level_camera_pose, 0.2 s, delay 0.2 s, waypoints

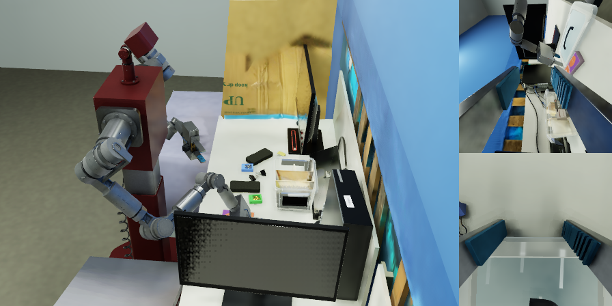R 92 1296 1323, 44 90 -2, -6 0 -100, 73. L -112 1133 1640, 43 0 -90, 0 100 0, 42. Camera 1314, 0 56 83, 100 0 0
R523824581544590498494500400073 L472783660543500410500600500042

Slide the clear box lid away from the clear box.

R521824581544590498494500400074 L472783660543499410500600499042
